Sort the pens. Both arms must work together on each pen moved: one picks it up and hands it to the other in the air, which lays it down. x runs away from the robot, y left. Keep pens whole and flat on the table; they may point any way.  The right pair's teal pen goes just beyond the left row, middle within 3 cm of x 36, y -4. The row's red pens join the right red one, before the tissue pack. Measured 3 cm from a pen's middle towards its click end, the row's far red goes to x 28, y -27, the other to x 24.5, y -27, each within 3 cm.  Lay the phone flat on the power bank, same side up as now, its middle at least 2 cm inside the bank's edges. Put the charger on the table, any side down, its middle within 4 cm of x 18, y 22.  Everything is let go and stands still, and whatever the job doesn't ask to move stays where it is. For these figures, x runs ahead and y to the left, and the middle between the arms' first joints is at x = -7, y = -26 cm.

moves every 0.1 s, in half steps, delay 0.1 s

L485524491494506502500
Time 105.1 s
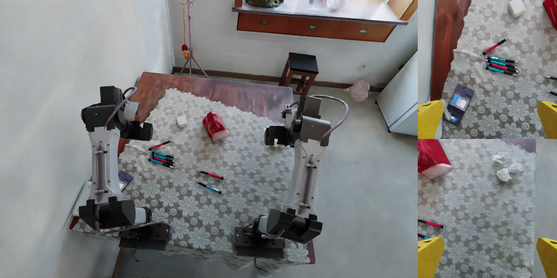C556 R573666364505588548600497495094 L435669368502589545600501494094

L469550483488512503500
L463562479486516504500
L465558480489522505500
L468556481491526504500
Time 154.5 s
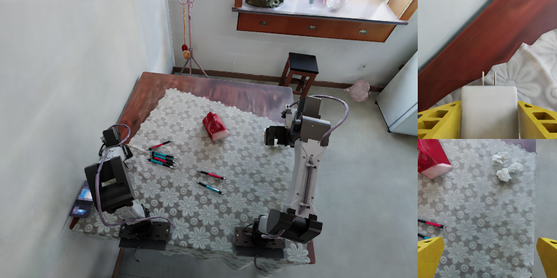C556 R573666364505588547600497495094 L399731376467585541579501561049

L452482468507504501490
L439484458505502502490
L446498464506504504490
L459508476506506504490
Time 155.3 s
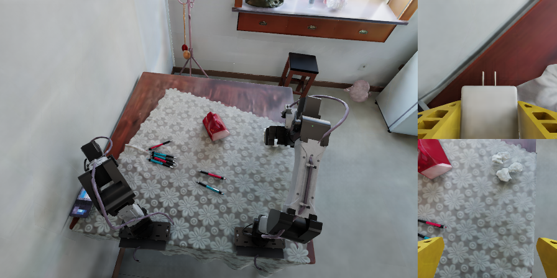C556 R573666364505588547600497495094 L385735365464584542577501564049

L497522499
L497518499
L496516500
L494514502
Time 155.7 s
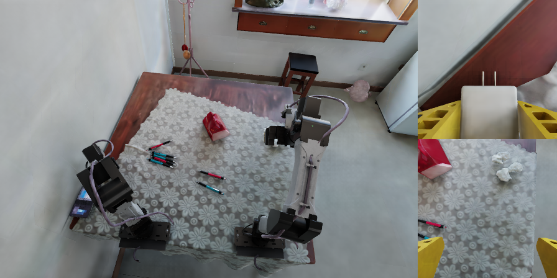C556 R573666364505588547600497495094 L385739365465584542578501563049

L496514502
L496512502
L496506502
L497504499
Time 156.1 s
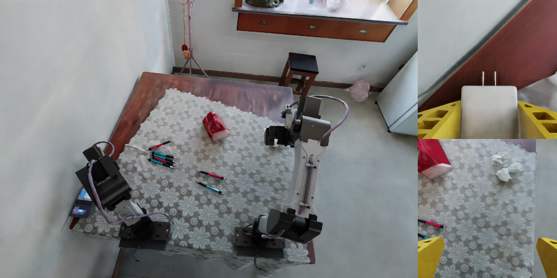C556 R573666364505588547600497495094 L385741365464583542578501563049

L499504498
L499504498
L499504498
L499504498
L499504498
hold
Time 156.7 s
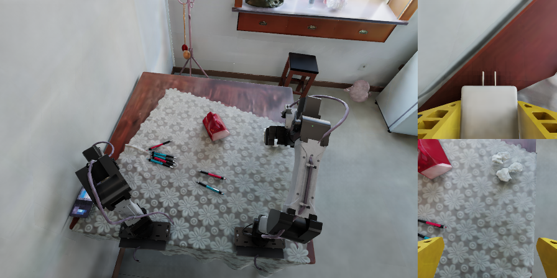C556 R573666364505588547600497495094 L384741365465583543578501563049

hold
hold
hold
hold
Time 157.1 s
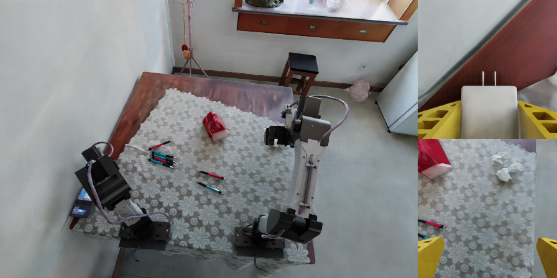C556 R573666364505588547600497495094 L384741365465583544579500562049

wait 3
L501502497498500501522
L501502497498500501522
L501502497498500501518
L498492501
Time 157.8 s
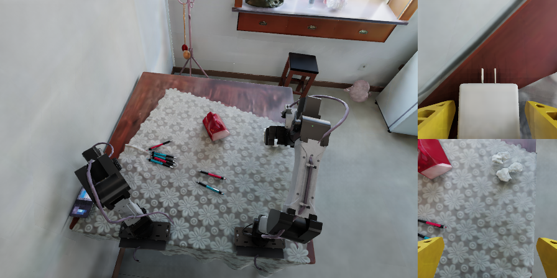C556 R573666364505588547600497495094 L385742365466584543579500562070

L497490503
L497490503
L505444502501502502500
L513400501501506502500
L521380513502520510500
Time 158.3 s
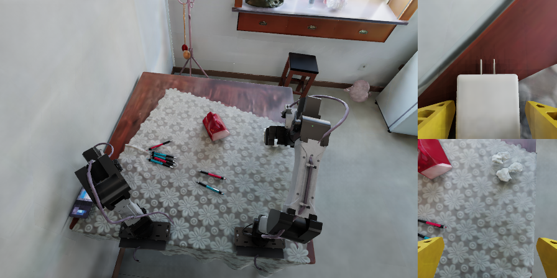C556 R573666364505588547600497495094 L388742362470587538579500561070

L517376530507534517500
L529400533503544516500
L540418533497550514500
L544428542499554513465
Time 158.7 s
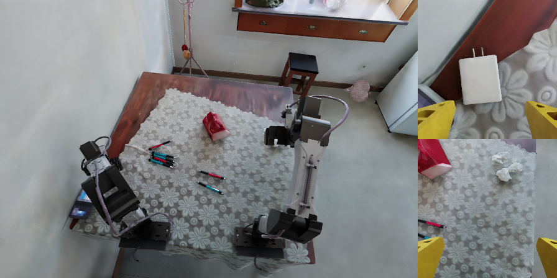C556 R573666364505588547600497495094 L393731360475590536587504549070

L543432551499554513465
L544442557501554513483
L545450561499554513500
L549462564498554510500
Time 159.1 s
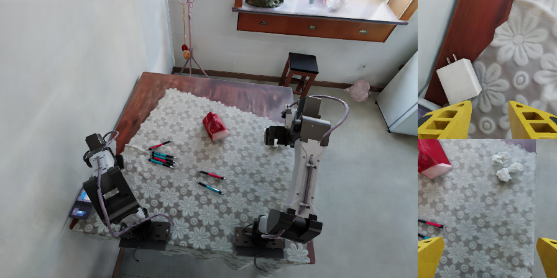C556 R573666364505588547600497495094 L400726364482592535597509524035

L549472564494554507500
L549474564492552508500
L550474566494552507500
L550474568494552507500
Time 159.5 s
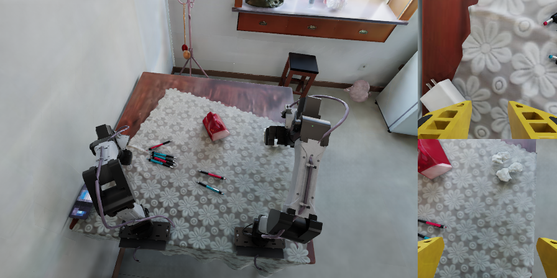C556 R573666364505588547600497495094 L408726372491595530599511496035

L550474566494550507500
L550476566494550507500
L549476564494550507500
L549478564494550507500
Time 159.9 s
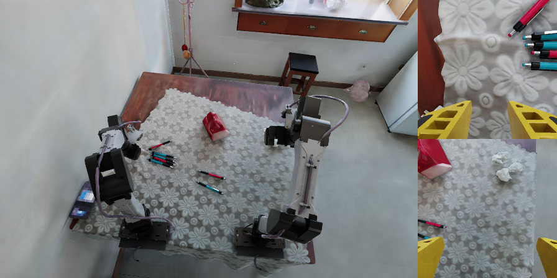C556 R573666364505588547600497495094 L416726380497597523594510469035

L551478563494550507500
L551478563494552507500
L551478563494552507500
L549480564494552507500
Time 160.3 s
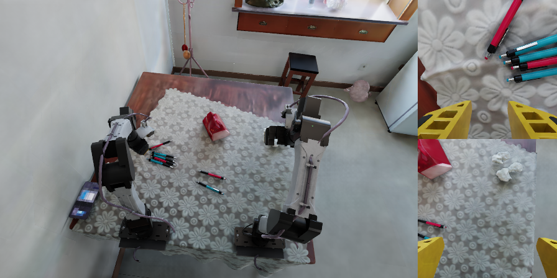C556 R573666364505588547600497495094 L424727388502599514583506445035

L551482563494550507500
L550488561492550508500
L548492558494548507500
L535490546500536506500
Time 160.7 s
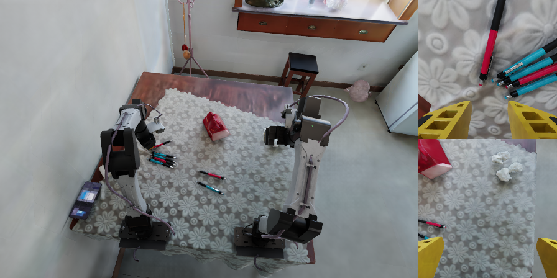C556 R573666364505588547600497495094 L432728396503600504566501425035

L524496536502526506500
L516500528504520505500
L515504526503516503500
L516504523502514504500
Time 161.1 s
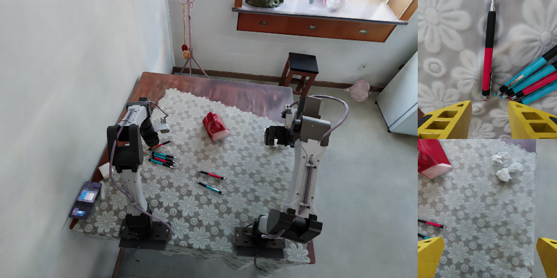C556 R573666364505588547600497495094 L435731400502600500555499417035

L517498525503512503500
L517494525505510502500
L515494526505510502500
L515494524505508502500
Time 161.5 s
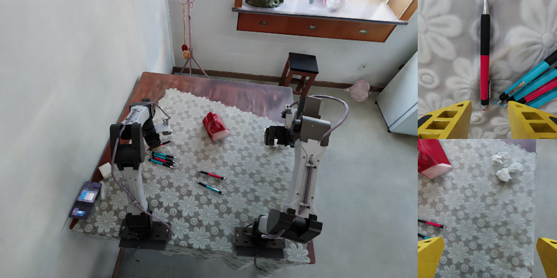C556 R573666364505588547600497495094 L436734401502600498551497414035

L515496524505508502500
L514490522508506503500
L512484523508506503500
L510482524510504502500
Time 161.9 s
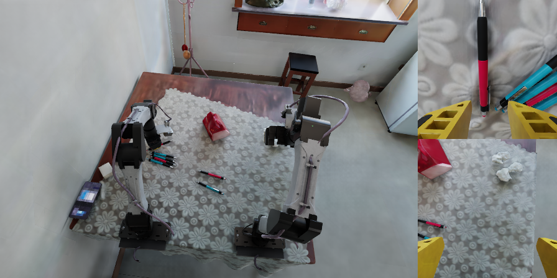C556 R573666364505588547600497495094 L437736401502600496549496413035

L509482522510504502500
L509482522510502502500
L509482522509502501500
L510482519507502501500
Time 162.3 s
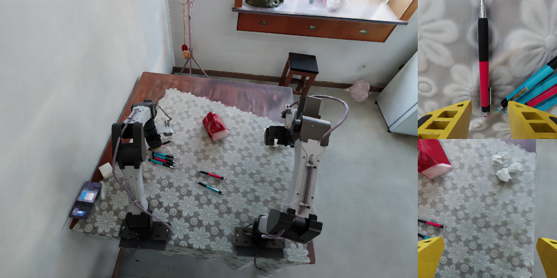C556 R573666364505588547600497495094 L437736401502600497549496413035

L510482519507502501500
L509482522509502501500
L509482522509502501500
L510482519507502501500
L511482521507502501500
L509482522509502501500
L509482522509502501500
L510482519507502501500
L510482519507502501500
L510482519507502501500
L510482519507502501500
L510482519507502501500
L509484516507502501500
L504490509
L502492504
